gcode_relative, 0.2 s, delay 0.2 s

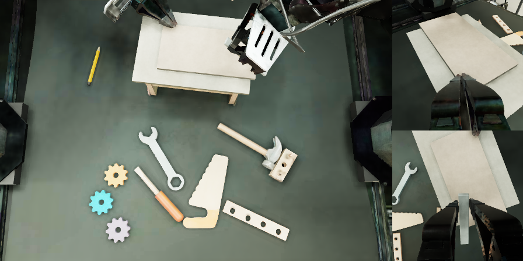R 137 -81 233, 16 48 -86, 90 -43 -7, 14. L 226 34 154, -55 -74 -38, -80 59 0, 0. Camera -113 -10 711, 20 -1 -98, -1 -100 1

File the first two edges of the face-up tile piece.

T1 G91 G1 X-2.4 Y3.2 Z-4.2 A0.7 B-0.5 C3.2 S0.0
T2 G91 G1 X0.7 Y0.4 Z0.0
